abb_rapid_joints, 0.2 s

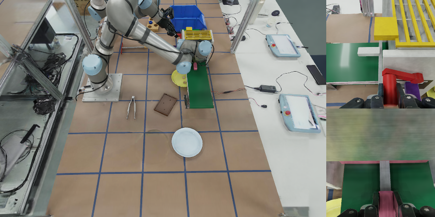R joints 80 -58 92 -120 -60 -101, 665 -216 92, 1 51 -86, 100 -2 0, 25. L joints -128 -111 -106 -17 115 -28, 527 -74 216, 67 -1 -74, -2 -100 -1, 21. Camera 427 -1124 998, 0 50 -87, 100 -1 -1
T_ROB_R: MoveAbsJ [80.3,-58.0,91.8,-119.6,-59.6,-101.0], vmax, fine, tool0;
T_ROB_R: g_MoveTo 24.6;
T_ROB_L: MoveAbsJ [-128.2,-111.3,-105.9,-16.9,114.6,-27.7], vmax, fine, tool0;
T_ROB_L: g_MoveTo 21.1;

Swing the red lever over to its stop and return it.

T_ROB_R: g_MoveTo 0.1;
T_ROB_L: MoveAbsJ [-127.9,-111.7,-106.7,-15.5,114.1,-27.3], vmax, fine, tool0;
T_ROB_L: g_MoveTo 18.1;
